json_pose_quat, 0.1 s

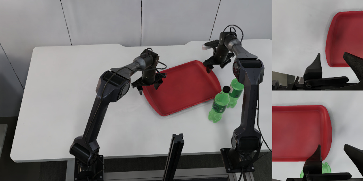R 470 -323 85, 7 2 -100, 32 -95 0, 73. L 357 30 87, -1 1 -100, 31 -95 -1, 74. Camera -469 153 1216, 59 -5 -81, -7 -100 0
{"right": {"position": [0.470, -0.323, 0.085], "rotation": [0.007, -0.986, -0.164, -0.035], "gripper": 0.073}, "left": {"position": [0.357, 0.030, 0.087], "rotation": [0.004, -0.987, -0.159, 0.002], "gripper": 0.074}}

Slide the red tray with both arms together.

{"right": {"position": [0.474, -0.323, 0.055], "rotation": [0.006, -0.986, -0.164, -0.037], "gripper": 0.072}, "left": {"position": [0.356, 0.028, 0.056], "rotation": [-0.004, -0.987, -0.163, 0.001], "gripper": 0.072}}
